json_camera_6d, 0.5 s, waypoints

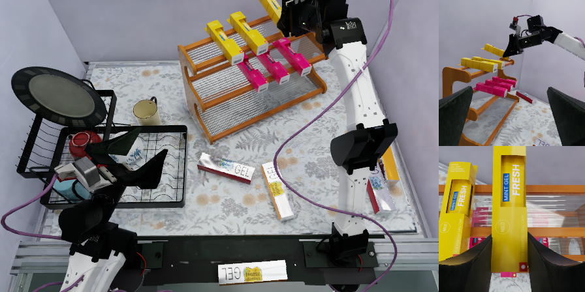R 183 -349 879, -43 -53 74, 88 -41 22, 36. L -155 -9 679, 49 -85 -18, 71 52 -47, 91. Camera 941, -2 -50 -86
{"right": {"position": [0.183, -0.349, 0.879], "rotation": [-0.190, -0.743, -0.642, 0.885, -0.413, 0.216], "gripper": 0.036}, "left": {"position": [-0.155, -0.009, 0.679], "rotation": [-0.495, -0.101, -0.863, 0.715, 0.518, -0.470], "gripper": 0.091}}

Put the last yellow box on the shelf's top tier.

{"right": {"position": [0.179, -0.337, 0.906], "rotation": [-0.207, -0.780, -0.590, 0.886, -0.406, 0.226], "gripper": 0.029}, "left": {"position": [-0.155, -0.009, 0.679], "rotation": [-0.495, -0.100, -0.863, 0.715, 0.517, -0.470], "gripper": 0.091}}
